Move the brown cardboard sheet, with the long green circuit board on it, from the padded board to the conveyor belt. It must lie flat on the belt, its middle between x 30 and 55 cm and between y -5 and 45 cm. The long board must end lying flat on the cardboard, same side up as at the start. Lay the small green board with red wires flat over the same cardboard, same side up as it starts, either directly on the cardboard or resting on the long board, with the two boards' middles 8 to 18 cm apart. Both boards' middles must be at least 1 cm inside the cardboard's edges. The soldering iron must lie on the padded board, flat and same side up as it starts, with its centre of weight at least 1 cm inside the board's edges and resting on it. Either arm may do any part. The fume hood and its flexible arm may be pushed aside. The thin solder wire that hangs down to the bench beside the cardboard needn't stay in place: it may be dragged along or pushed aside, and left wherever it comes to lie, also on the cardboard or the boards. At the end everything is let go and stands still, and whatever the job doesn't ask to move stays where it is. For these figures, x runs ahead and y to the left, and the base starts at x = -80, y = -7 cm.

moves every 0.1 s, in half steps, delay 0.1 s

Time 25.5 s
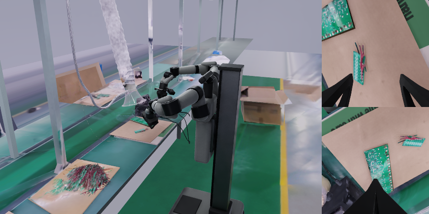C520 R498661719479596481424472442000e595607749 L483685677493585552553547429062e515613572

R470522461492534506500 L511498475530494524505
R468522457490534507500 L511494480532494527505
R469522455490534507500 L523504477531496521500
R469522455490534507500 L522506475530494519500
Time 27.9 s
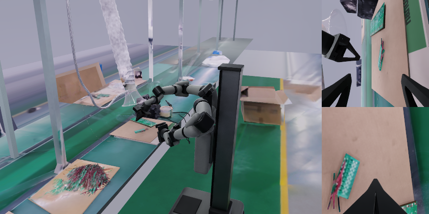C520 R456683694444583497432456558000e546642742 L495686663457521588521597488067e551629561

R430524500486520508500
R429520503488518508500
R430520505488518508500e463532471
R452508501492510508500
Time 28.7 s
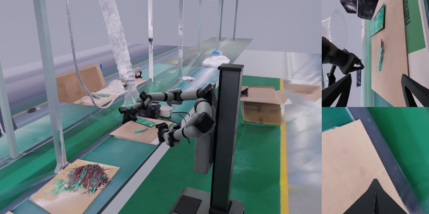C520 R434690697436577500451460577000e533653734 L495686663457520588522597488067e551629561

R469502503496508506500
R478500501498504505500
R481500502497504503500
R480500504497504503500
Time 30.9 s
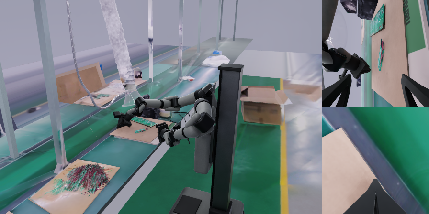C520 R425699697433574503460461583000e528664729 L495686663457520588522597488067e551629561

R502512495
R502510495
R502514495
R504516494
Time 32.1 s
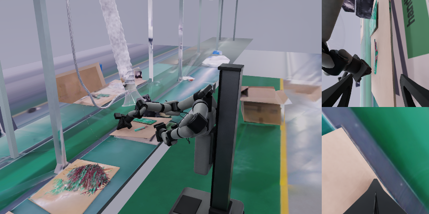C520 R425701697430571503462459583000e529672729 L491687668457521588522597488060e543631562

R512538492497498493500 L496508520e465508505
R511536491499498492500 L499504513
R512536492499498492500 L501500513501500502492
R514538496499500492500 L498498514501500502492
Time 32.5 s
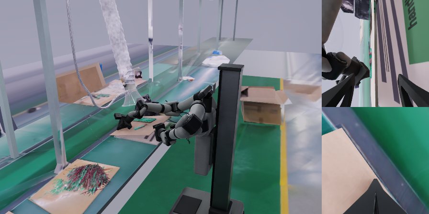C520 R425701697430571503462459583000e529673729 L490689670457521588523597488055e537632563

R514538496499500492500e503524497 L498498516
R514538496499498492500 L496498515
R513538494496498491500 L498500514
R512536492496498491500 L500498511
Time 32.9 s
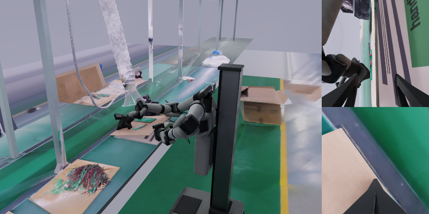C520 R425701697429571504463458583000e529675728 L489689672457521588522597487049e534633564

R512536492496498491500 L501498508503500501460
R512536492496498491500 L500496504503500501460
R512536492496498491500 L502496504503500501465
R513538494496498491500 L502496504503500501486
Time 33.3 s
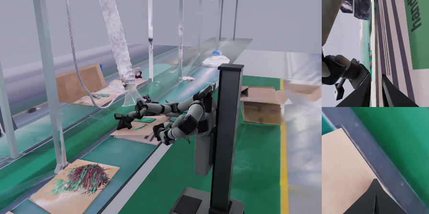C520 R425701697429571504463458583000e529675728 L489689673457521588522597487009e533633564

R513538494496498491500 L502498504
R513536494496498491500 L504498505
R512536492496498491500
R514536492496498491500
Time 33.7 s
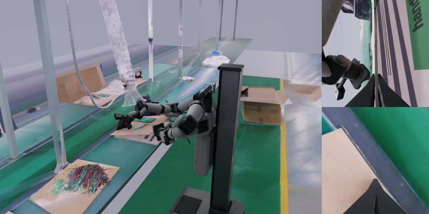C520 R425701697429571504463458583000e529675728 L489689673457521588522597488003e533633564

R514536492496498491500
R512536492496498491500
R512536492498498490500
R512538492498498490500
R514538496498498490500
R514538496498498490500
R513538494498498490500
R512538492498498490500
R510514498498498490500
R506490504498498490500
R517464503499498492500
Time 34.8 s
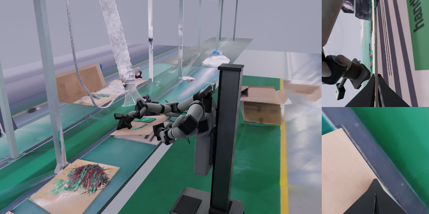C520 R425701697431572503462460583000e529674729 L489688673457521588522597488003e533633564

R522440501
R526426499 L499504498
R537436499501496497500 L499504498
R546444499506492493500
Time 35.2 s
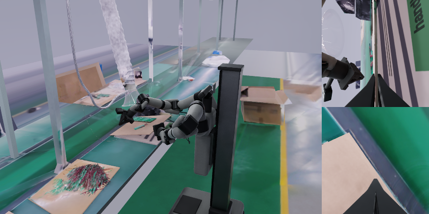C520 R430690696434575501459462583000e529669730 L489688673457521588522597488003e533633564

R541454499506490493500 L499504498
R548458494507486490500 L499504498
R558464492508480483500 L499504498
R554468493511482484500e536400521 L499504498
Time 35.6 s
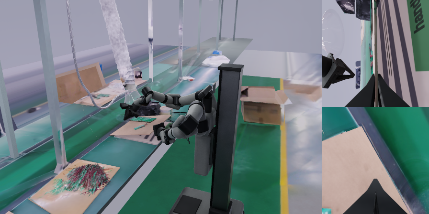C520 R440681694439579498449463577000e532659733 L489688673457521588522597488003e533633564

R554466498511482486500e546392515 L499504498
R558464503513480485500 L499504498
R553468507510484487500 L499504498
R554468509511484491514 L488498492502500504497
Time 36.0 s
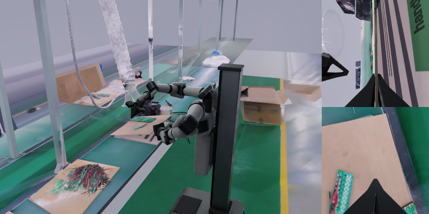C520 R452676692451587495433466566000e540639736 L490688673457520588522597488003e533633564

R561478514511482486505e573410496 L476492486503500507497
R559480520511484486500e579426487 L473490484504498509497
R558472527509486491500 L469494485505496511498
R559482535509488496507 L461494487506496513498
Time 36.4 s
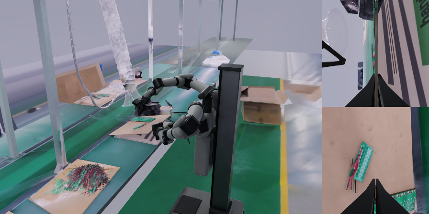C520 R464671693460592495422470555000e553625735 L487686672458517589520598490003e535634563

R570504539509488490507e585494499 L458494488504498514498e510532498
R543502529506494493506 L472500491502498505498
R538494531507494497506 L464504498
R552502534508488494506 L450498507
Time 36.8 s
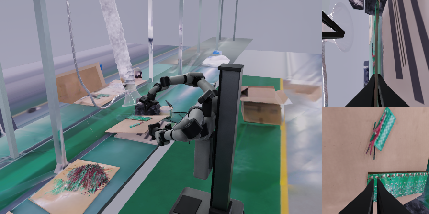C520 R474669699466594496417472548004e567622735 L481685671457513589515599493003e537638563

R564502546509488491500 L443496510
R540496537505496496500 L466498508
R541498534504494494500 L464500512
R554502537507490490500 L450500516
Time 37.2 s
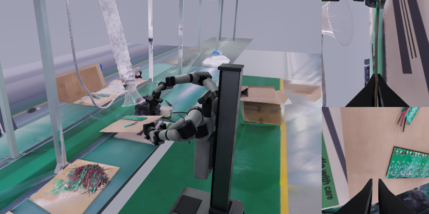C520 R484669706471596498412474540008e579620736 L473684672456513589514599493003e531640565

R564500546508490492500 L438498519
R541496532505494496500e550510509 L462502513e471502517
R541500534504494494507e546512510 L465500515e471502519
R551504541505490491507 L454490520
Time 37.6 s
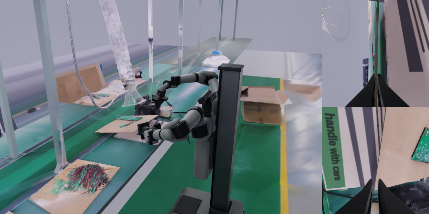C520 R494669712476597500408477533009e590621736 L464686675456515589516598492003e523641568

R562502551507488490500 L440484522502500505498
R541502539506494495500 L460496513
R538502536506494495500 L463502514
R546506545507490490500 L451500518
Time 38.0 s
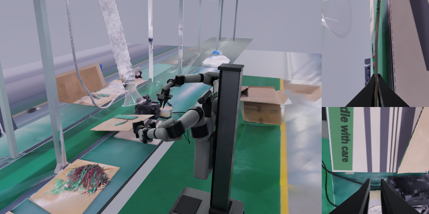C520 R503669720481598503405481526014e600623737 L456685678457513589514599492003e517643571

R556506556506490489500 L436494520
R538502540504494494500 L460498513e475528502
R534502542505494496509 L463496516e475532502
R541506552506490495509 L456506513
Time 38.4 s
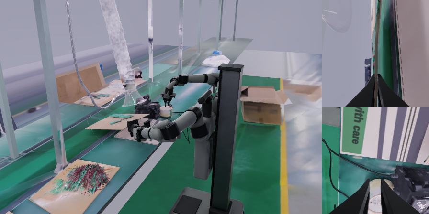C520 R511669728486599505403486518015e608625736 L447683682457512589514599493003e511646574

R551508565506492495505 L440510514
R534506546 L460496513
R529506546503496497506 L464490518
R534508557505490496506 L452494519e471536513
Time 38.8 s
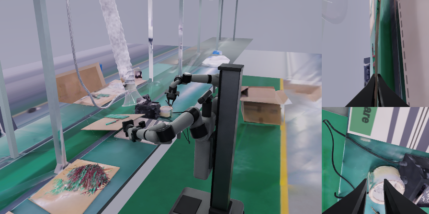C520 R518669737488599509401487511023e616628734 L439685685457514589514599492003e506651576

R544510570506492495500 L436494518e468544517
R531510550 L460506509
R527510545503496497506 L465510511
R531510559505490496506 L453498517
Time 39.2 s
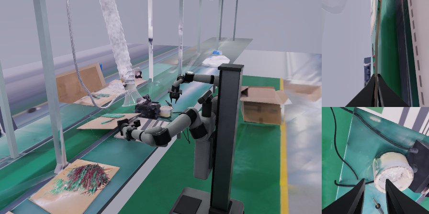C520 R524670747489599512401489505028e620630733 L431686688457514589515599492003e501656579

R537512573506492495500 L438488519501498506498
R526510550 L460494513
R523510547503496497506 L472498515e483532512
R526510558505490496506 L469502514e484536514
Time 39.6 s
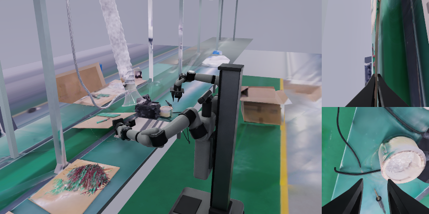C520 R528671758491598515400491498033e622631733 L423685691457513589514599492003e497661584

R533510575507492497500 L459504512
R522504549 L472506506
R519502546504496500506 L476498506500498500498
R522502558506490499506 L473498508
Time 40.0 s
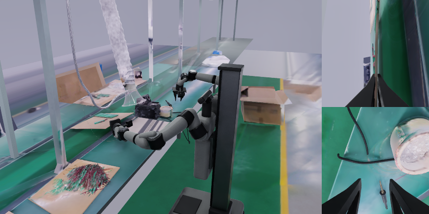C520 R533672769493598518400494493038e623631733 L418687693457514589515599492003e494666586

R530506572505492498500 L467500508499498498498
R520506546504496498500 L478500505
R516506545504494500506 L480502505497498499498
R517506558506488499506 L475506507
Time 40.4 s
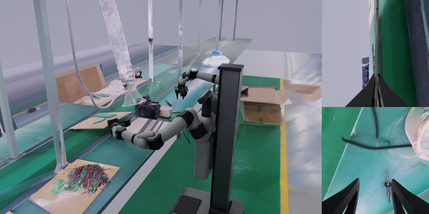C520 R538673780494597522401497487043e621631734 L414688695457515589516598491003e492667589

R523510575507490497500 L468506508499496498498
R511510545504494498500 L477506503
R494512540502494499500 L479508503
R485512555504492498500 L475510502497498499498
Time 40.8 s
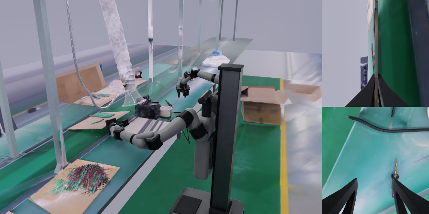C520 R542674792494597525402499482047e618631736 L411689696457516589518598491003e491669592

R486518572504494498500 L473514503497498497498
R490518542 L481512502
R476518535e471516533 L488512499
R460516544e457522541 L491512495
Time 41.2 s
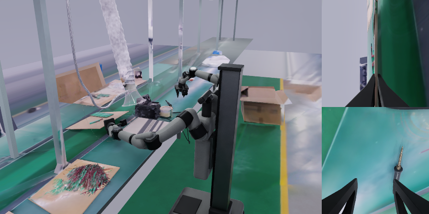C520 R539675803494596527402499480047e611632741 L408689698458517589518598491003e489670595

R466538557 L493512494
R486548537496500491500 L493512494
R471524528 L493510494
R466506531 L493510494
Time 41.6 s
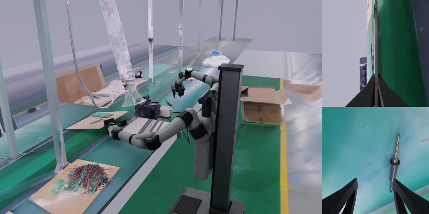C520 R533679812494596527402500479047e602636748 L408689698458517589518598490003e489671595

R472516535 L494508496
R476524524 L496508495
R478516519 L496506495
R488508512 L497504497
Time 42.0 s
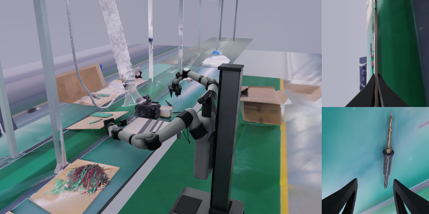C520 R527681819494596527402500479047e594639752 L408689698458517589518598490003e489671595

R491508510 L497504499
R492508512 L497504499
R490508511 L499504498
R490508507
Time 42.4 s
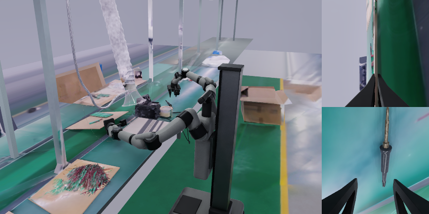C520 R525681821494596527402499479047e590640753 L408690698457517589519598490003e489671595

R492508506
R494508507e479498496
R495506509e476496495
R491500504
